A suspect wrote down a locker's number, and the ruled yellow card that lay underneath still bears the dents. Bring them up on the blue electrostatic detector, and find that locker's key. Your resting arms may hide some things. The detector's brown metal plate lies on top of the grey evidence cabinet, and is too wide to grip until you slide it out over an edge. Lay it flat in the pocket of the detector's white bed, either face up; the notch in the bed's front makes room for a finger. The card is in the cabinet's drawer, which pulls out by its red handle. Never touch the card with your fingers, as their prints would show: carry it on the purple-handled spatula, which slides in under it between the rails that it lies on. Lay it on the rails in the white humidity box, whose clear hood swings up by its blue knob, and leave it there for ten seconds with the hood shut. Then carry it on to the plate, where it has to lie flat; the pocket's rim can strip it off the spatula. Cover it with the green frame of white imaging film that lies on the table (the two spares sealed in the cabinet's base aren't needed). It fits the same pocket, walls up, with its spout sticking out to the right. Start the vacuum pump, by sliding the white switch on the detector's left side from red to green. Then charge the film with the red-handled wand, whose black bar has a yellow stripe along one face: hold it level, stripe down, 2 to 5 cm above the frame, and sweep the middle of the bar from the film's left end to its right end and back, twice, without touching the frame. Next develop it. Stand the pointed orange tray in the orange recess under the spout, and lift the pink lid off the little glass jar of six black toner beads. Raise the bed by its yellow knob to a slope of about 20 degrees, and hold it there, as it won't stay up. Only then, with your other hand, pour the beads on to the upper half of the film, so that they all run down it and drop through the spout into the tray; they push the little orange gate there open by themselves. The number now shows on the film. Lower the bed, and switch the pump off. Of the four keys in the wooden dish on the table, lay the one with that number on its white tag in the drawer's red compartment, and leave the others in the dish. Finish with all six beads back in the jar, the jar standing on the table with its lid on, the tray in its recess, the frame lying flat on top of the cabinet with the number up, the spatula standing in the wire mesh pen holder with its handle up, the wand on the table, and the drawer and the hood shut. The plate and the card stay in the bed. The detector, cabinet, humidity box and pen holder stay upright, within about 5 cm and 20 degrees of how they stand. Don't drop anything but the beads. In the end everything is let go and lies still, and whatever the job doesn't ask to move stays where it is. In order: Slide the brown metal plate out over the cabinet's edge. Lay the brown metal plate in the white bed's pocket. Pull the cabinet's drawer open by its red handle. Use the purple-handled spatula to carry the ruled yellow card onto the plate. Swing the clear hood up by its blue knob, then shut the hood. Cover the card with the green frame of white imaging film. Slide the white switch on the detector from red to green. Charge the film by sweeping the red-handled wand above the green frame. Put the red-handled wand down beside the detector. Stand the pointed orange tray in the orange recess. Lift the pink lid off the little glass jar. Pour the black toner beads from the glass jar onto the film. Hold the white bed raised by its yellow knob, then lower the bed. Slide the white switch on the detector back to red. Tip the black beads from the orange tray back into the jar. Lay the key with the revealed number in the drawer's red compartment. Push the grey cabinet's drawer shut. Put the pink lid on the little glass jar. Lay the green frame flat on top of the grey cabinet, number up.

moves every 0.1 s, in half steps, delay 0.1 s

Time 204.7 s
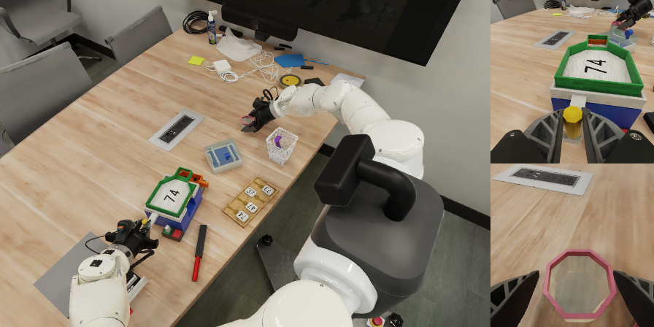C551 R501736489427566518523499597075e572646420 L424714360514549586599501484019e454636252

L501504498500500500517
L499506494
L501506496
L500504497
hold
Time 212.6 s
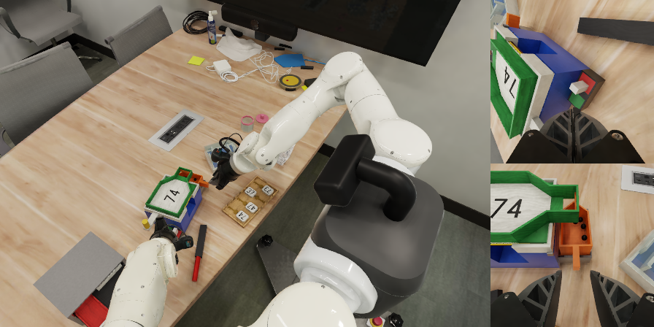C551 R473715400442579520532500595026e569627423 L440720352488577563514564425000e455629245

hold
hold
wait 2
R482524509
R466546516500498500500
R478532511
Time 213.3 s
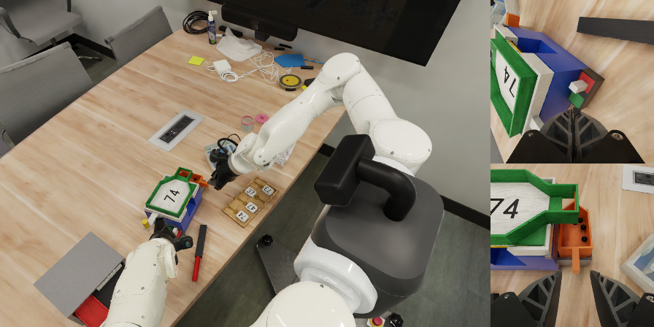C551 R470718402441579520532500595026e567628422 L439720352488576563514565425000e456630244

R483528512
R476532511500498500500
R481528508
R485524506
R483522505
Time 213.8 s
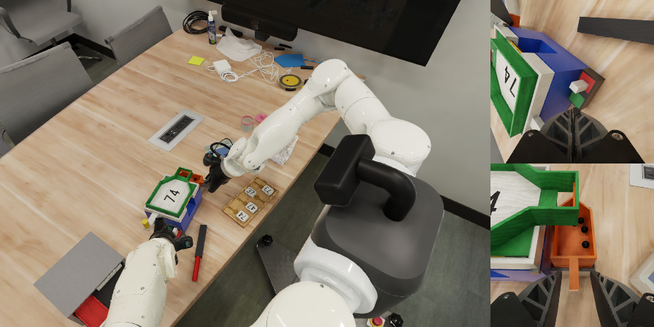C551 R465726404442579519531500595026e561631421 L439720352488576563514565425000e456630244

R486522504
R490512502
R497504500500500500474
R498500499500500500474
R498500499500498500487
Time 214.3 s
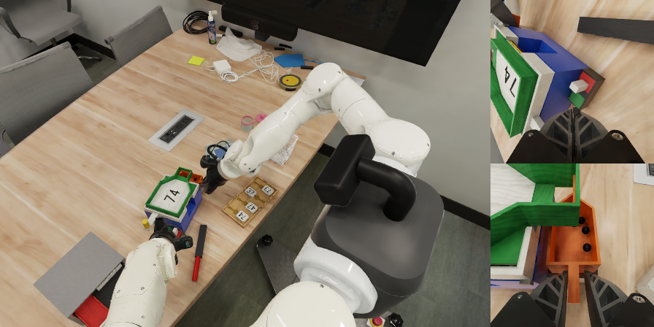C551 R462729405442579519531500595011e558633420 L439720352488576563514565425000e456630244

R500500500500500500491
R500500500500500500491
R500500500500500500491
R504484498
R508468496
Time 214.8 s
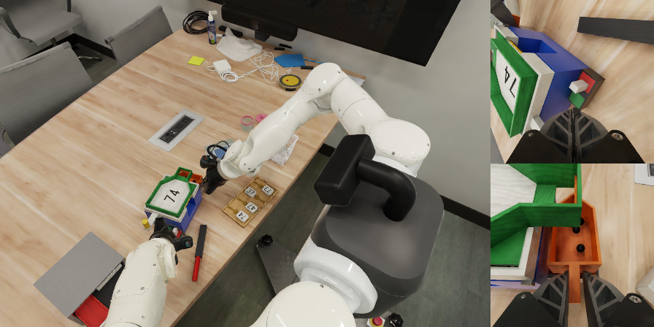C551 R462729405442579519531500595010e558633420 L439720352488576563514565425000e456630244

R504476498
R498488499
hold
hold
hold
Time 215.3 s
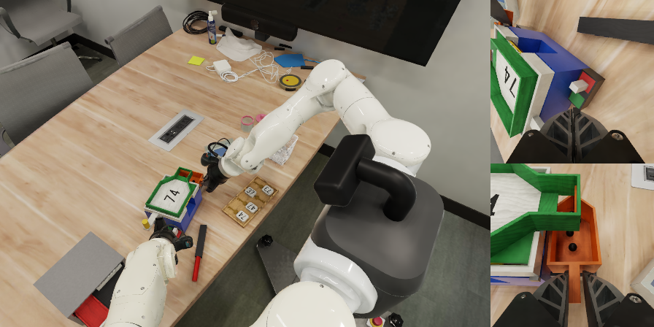C551 R464726404442579519531500595010e560631421 L439720352488576563514565425000e456630244

hold
hold
hold
hold
hold
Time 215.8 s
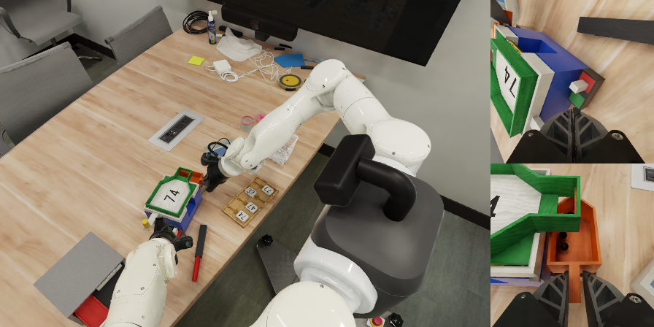C551 R463725405442579519531500595010e560631421 L439720352488576563514565425000e456630244

hold
hold
hold
hold
hold
R523500493 L507500503499486492514
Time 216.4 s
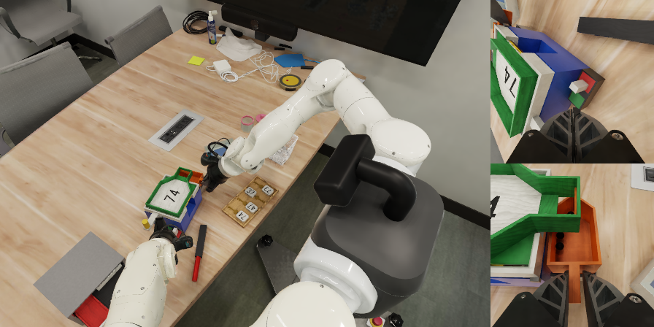C551 R463725405442579519531500595010e560631421 L439720352488576563514565425000e456630244

R547500484 L516500505500472484507
R559502478 L524498509499470482505
R559500478 L524500509499470482500
R558498480 L525498510501470480500
R559500478 L528500510501470480500
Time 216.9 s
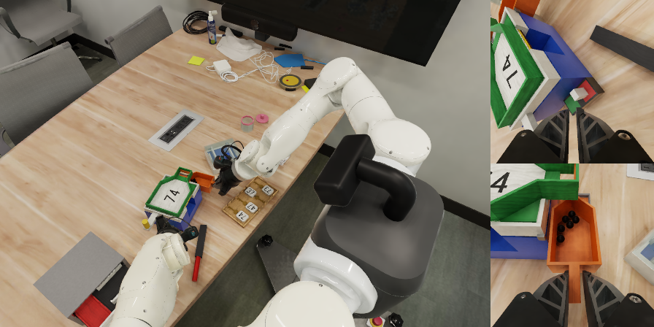C551 R475725401442579519531499595010e568630422 L443720353484579559541560431007e455632246

R557500477 L530498511501470483506
R559500478 L536498513501468483506
R538472485 L540498514501472483507
R518444491 L540500514501476486500
R501436498 L531500512502480488500
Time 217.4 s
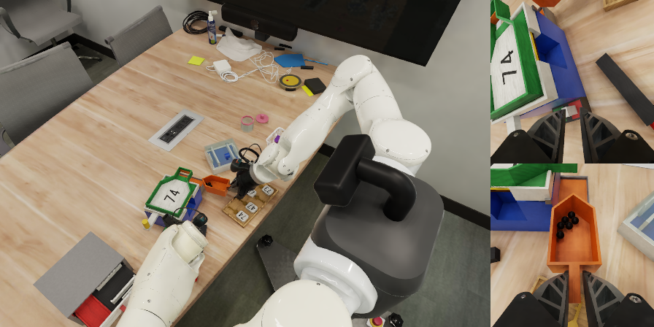C551 R488721396442579519531499595010e579629423 L451720356480582554568551447015e455637249

R500436503502498501491 L540500514502480488500
R499430507504494498491 L546498516501474486500
R495444506504496498491 L543500514502482488500
R496458517509490495491 L544498515502478488507
R501468524517480488491 L553500517501470486507
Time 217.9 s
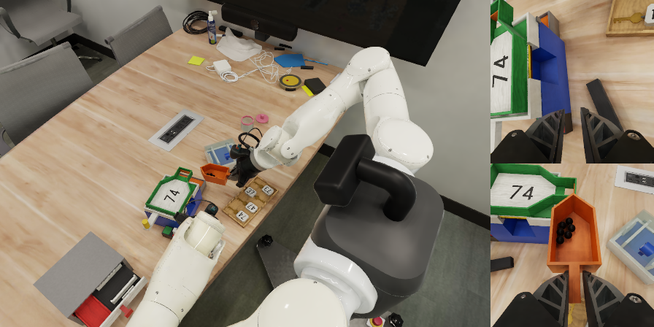C551 R488706397444580519527496596010e585623423 L460720358478583551582544463018e456645253

R499470533520478488491 L568500524504470483507
R500476536521478486491 L566500523504468483500
R501480540523478485491 L562500522503468487506
R500480541523476485491 L565500522503468487500e521552550
R501484550520476485491 L566500520503468484505e523546554
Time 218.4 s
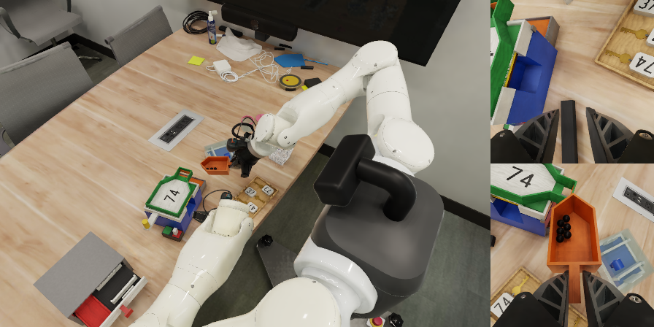C551 R490700406450584524504475597010e587618423 L475720363474585546594533492028e459657264

R503486559520476485491 L563498520504468485500
R507490570519478482491 L559500519503468487500
R508492573518478484491 L556502517503468487500e515514561
R504496552512486492491 L536502513502480491500e498488547
R507500555510488490491 L524502509501484496505
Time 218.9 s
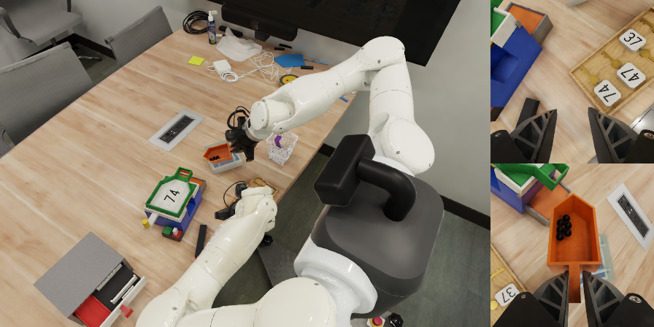C551 R491697420456586528478460589010e588615422 L490720368473587541596520521032e465666277

R510502564511484486491e493466497 L527502509502478494505
R509500569513486487491e488460496 L532504508502480491500e507496539
R509498569513486487491 L527502509502478491500e499482543
R509500572511484486491 L518500509501476496500
R507498570513484487491 L519502508501480496500
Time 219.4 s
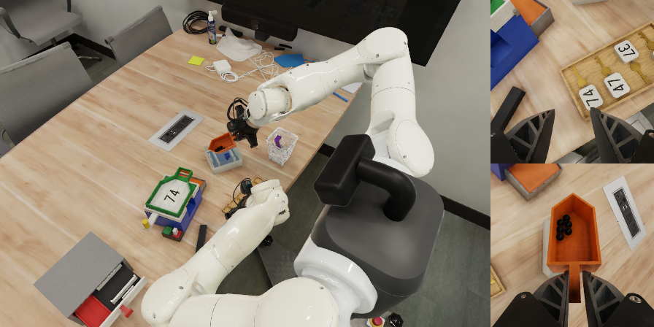C551 R493697435462587530461455581010e587608421 L496720370471588537591513541037e465664287

R509498572513484487491 L513502506503480497500
R511502573513482484491 L513504503504476495500e493456543
R510502570511484486491e472472493 L510502503503478497500e496458540
R510500570511484486491 L509500505503478497500
R512498577511484483491 L509502505502476494500
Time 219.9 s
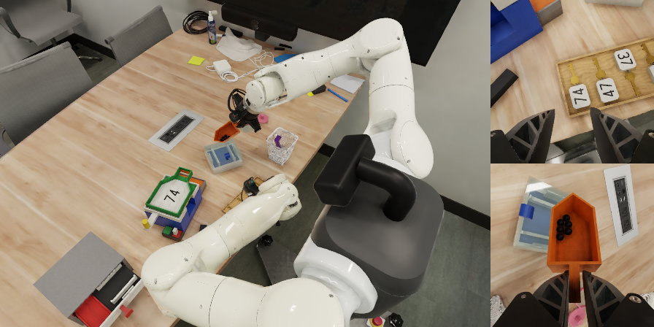C551 R494697452467588533443453568010e583602420 L501720371468589534580506559037e465655297

R512500571510486485491 L510502503502478494500
R511500573511484486491 L507508503501480496500e505474529
R513504573511482483491 L507514503503480497500e507480529
R513502570510484485491 L505514504503482497500
R512502568508484483491 L504510501498492499500
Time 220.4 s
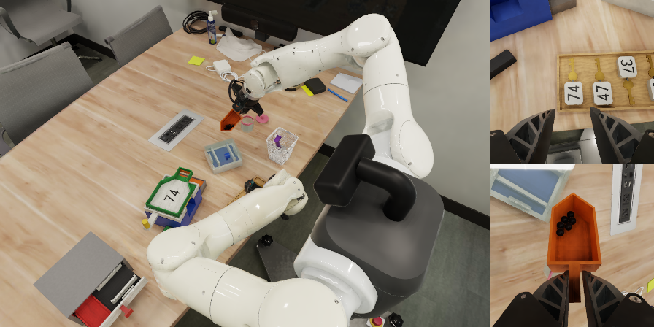C551 R496697470472589536427456553010e575600419 L503722372467590530567500574037e466651304

R514504575509482482491 L501504498e499472517
R511502566510484485491 Le495458519
R514504565509482482491 L494498501
R512502571510476478491
R511502550510486485491 Le499464514
